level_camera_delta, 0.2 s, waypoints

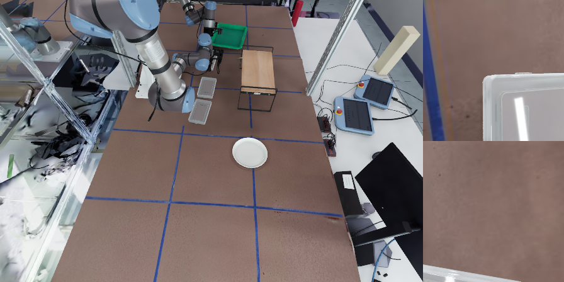R -2 964 1291, 10 90 41, -20 43 -88, 50. L -27 963 1457, -9 91 -40, -19 -41 -89, 49. Camera 991, 1 83 56, 100 -1 0

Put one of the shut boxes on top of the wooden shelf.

R499504510500500500499 L497506493499501500499
